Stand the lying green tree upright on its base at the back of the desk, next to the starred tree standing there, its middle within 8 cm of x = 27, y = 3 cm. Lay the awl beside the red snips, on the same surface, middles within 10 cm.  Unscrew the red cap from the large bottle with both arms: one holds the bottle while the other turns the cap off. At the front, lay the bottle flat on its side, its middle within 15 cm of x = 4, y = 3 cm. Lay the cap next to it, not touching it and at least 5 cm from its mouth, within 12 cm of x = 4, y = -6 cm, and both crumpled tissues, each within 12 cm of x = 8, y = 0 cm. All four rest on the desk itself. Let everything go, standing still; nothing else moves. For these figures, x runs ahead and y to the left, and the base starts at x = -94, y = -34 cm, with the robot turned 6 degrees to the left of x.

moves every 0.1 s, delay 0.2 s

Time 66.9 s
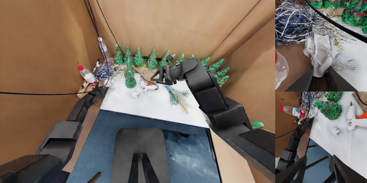C561 R523584314430569519571567519053e605586259 L431643342531542585594500465022e410595228

L480488465502503497500
L472485465502503499500
L477484466503503499500
L483486466504502499500
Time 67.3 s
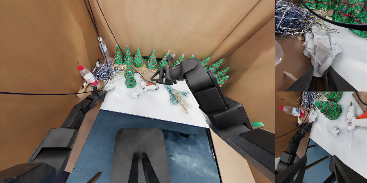C561 R523584314430569519571567519053e605586259 L430642329540539583591493460022e407593219

L487488463504503498500
L488491477502502499500
L497492482502501502500
L509488481504501502500
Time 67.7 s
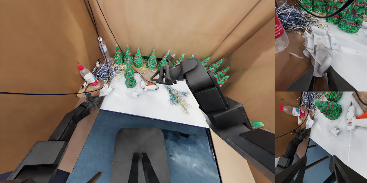C561 R523584314430569519571567519053e605586259 L429640317544534583589491456022e403590209

L516492474503502501500
L524495484500502502500
L533492498
L540486504502502501500
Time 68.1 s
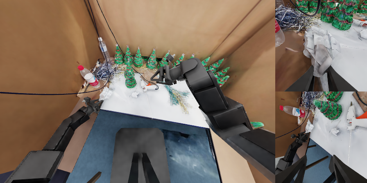C561 R523584314430569519571567519053e605586259 L433640308544535582589494455022e404589201

L541489508500502502500
L539490513499502503500
L539488518500502502500
L527487515
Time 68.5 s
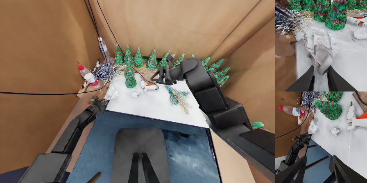C561 R523584314430569519571567519053e605586259 L447638311544539581589497454022e410593201

L524493514500502501500
L520501514498501503500
L524499518500501501500
L521500514499501501500
